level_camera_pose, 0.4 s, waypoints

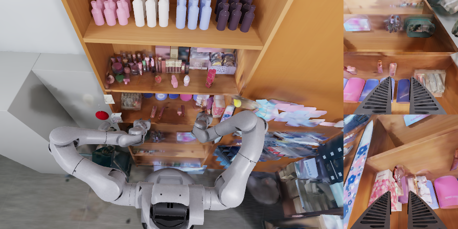R 274 1147 711, 33 63 71, -91 0 42, 40. L -161 1147 653, 3 70 71, -100 0 4, 44. Camera 1270, 2 85 52, 100 -2 0
R568787428533563571409500542040 L460787413503570571400500504044

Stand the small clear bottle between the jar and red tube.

R574795439531564570409500541040 L460787413503570571400500505045
